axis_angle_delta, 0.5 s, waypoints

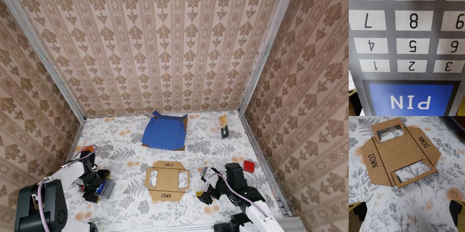R 184 -178 117, 41 66 -62, 84 -54 -1, 94. L 228 321 32, -4 -11 -99, 97 -25 -1, 94. Camera -89 -35 896, 67 -4 -74, -7 -100 -1

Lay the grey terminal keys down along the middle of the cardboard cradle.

right rotation: -0.69 0.48 -0.53 0.1
left position: 0.3 0.0 -0.1; rotation: 0.33 -0.91 -0.25 0.6
